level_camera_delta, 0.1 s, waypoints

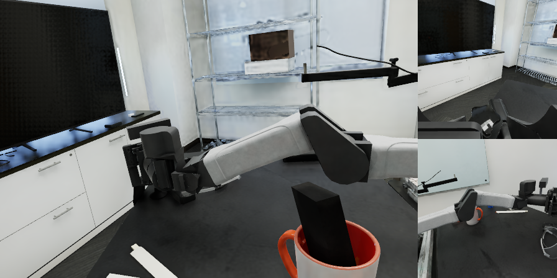R -180 262 668, -38 3 92, 92 -3 39, 72. Camera 338, -3 28 96, 99 12 0

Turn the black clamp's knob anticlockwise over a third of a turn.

R497492500500498502500
